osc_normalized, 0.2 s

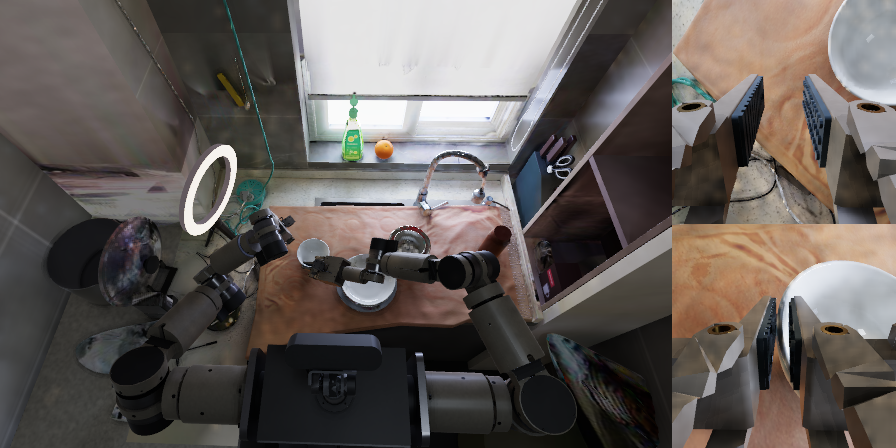R 426 114 66, 38 67 -64, 92 -34 19, 7. L 503 182 147, 35 -4 -93, -72 -65 -24, 23. Camera -86 -21 1238, 50 3 -87, 3 -100 -2

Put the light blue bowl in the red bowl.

[0.005, -0.001, 0.080, 0.000, 0.000, 0.000, 1.00, 0.000, 0.000, 0.000, 0.000, 0.000, 0.000, 0.37]
